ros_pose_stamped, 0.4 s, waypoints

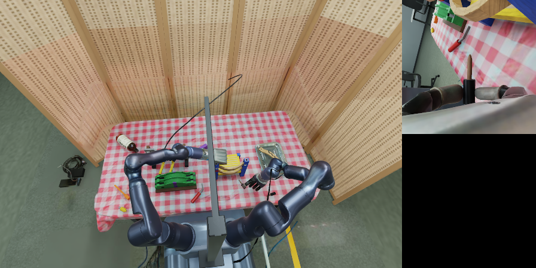R 267 -228 101, -1 88 -48, 39 -43 -81, 13, tips -9 94 113, -27 108 145, -30 76 98, -43 78 82, -58 81 72. L 372 -76 206, -1 13 -99, 6 -99 -13, 26, tips -3 91 117, 15 113 147, 17 78 90, 32 83 76, 51 85 69. Camera -151 23 1282, 56 -2 -83, -7 -100 -2
right_pose: {position: {x: 0.2668, y: -0.2284, z: 0.1008}, orientation: {x: -0.841, y: -0.176, z: -0.097, w: 0.502}}
right_gripper: {position: 0.0135}
right_thumb: {thumb_x: -0.0091, thumb_y: 0.0945, thumb_z: 0.1131}
right_index: {index_x: -0.0270, index_y: 0.1083, index_z: 0.1452}
right_middle: {middle_x: -0.0297, middle_y: 0.0764, middle_z: 0.0977}
right_ring: {ring_x: -0.0429, ring_y: 0.0783, ring_z: 0.0815}
right_little: {little_x: -0.0585, little_y: 0.0812, little_z: 0.0722}
left_pose: {position: {x: 0.3715, y: -0.0760, z: 0.2058}, orientation: {x: -0.998, y: -0.028, z: 0.002, w: 0.063}}
left_gripper: {position: 0.0262}
left_thumb: {thumb_x: -0.0030, thumb_y: 0.0913, thumb_z: 0.1172}
left_index: {index_x: 0.0155, index_y: 0.1130, index_z: 0.1468}
left_middle: {middle_x: 0.0168, middle_y: 0.0783, middle_z: 0.0904}
left_ring: {ring_x: 0.0318, ring_y: 0.0834, ring_z: 0.0758}
left_little: {little_x: 0.0505, little_y: 0.0855, little_z: 0.0685}

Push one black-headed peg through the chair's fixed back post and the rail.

right_pose: {position: {x: 0.2851, y: -0.2341, z: 0.1262}, orientation: {x: -0.802, y: -0.041, z: -0.126, w: 0.582}}
right_gripper: {position: 0.0000}
right_thumb: {thumb_x: -0.0091, thumb_y: 0.0945, thumb_z: 0.1132}
right_little: {little_x: -0.0584, little_y: 0.0812, little_z: 0.0720}
left_pose: {position: {x: 0.3695, y: -0.0761, z: 0.2038}, orientation: {x: -0.998, y: -0.025, z: 0.002, w: 0.065}}
left_gripper: {position: 0.0000}
left_thumb: {thumb_x: -0.0030, thumb_y: 0.0912, thumb_z: 0.1173}
left_index: {index_x: 0.0155, index_y: 0.1127, index_z: 0.1467}
